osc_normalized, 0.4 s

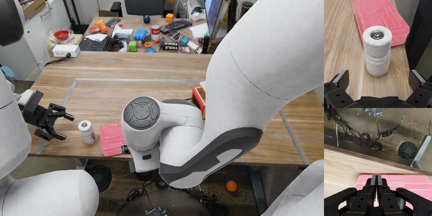R 256 82 128, 31 9 -95, -28 96 1, 1. L 375 386 82, 0 -79 -62, -100 0 0, 85. Camera -100 5 734, 67 2 -74, 3 -100 0

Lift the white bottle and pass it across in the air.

[0.021, -0.018, 0.085, 0.082, 0.031, -0.099, 0.02, 0.023, -0.055, -0.075, 0.014, 0.005, 0.009, -1.00]
